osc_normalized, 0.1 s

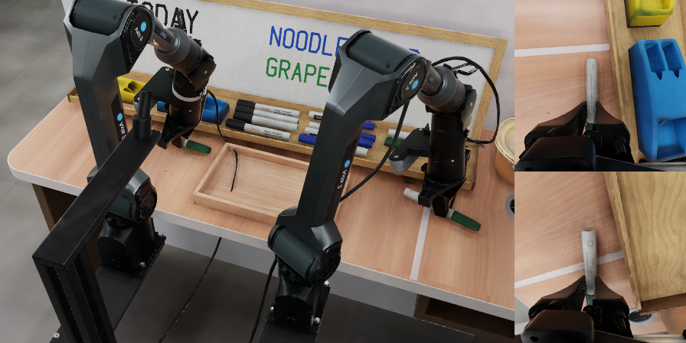R 269 -332 16, -7 -16 -99, 95 -31 -2, 15. L 263 194 24, 11 27 -96, 99 -6 10, 15. Camera -516 -281 765, 68 27 -68, 36 -93 0

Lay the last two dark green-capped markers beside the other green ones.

[0.032, 0.017, 0.069, 0.001, -0.004, 0.041, 1.00, -0.001, -0.045, 0.071, 0.003, 0.008, -0.073, 1.00]
